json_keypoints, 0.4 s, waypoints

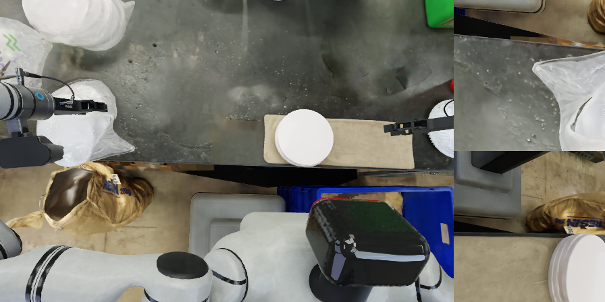R 287 -277 142, -2 65 -76, -3 76 65, 62. L 306 463 121, 23 -21 -95, -9 97 -24, 49. Camera 140 203 723, 13 -10 -99, 3 -99 10
{"right": {"points": [290.1, -354.1, 233.3, 288.5, -308.0, 115.2, 285.9, -245.4, 168.1]}, "left": {"points": [278.1, 488.0, 235.2, 302.8, 496.4, 113.1, 309.3, 429.4, 129.4]}}

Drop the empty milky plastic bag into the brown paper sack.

{"right": {"points": [290.1, -354.0, 233.3, 288.5, -307.9, 115.2, 285.9, -245.3, 168.2]}, "left": {"points": [277.7, 503.4, 234.9, 303.6, 514.7, 113.6, 310.4, 449.4, 127.5]}}
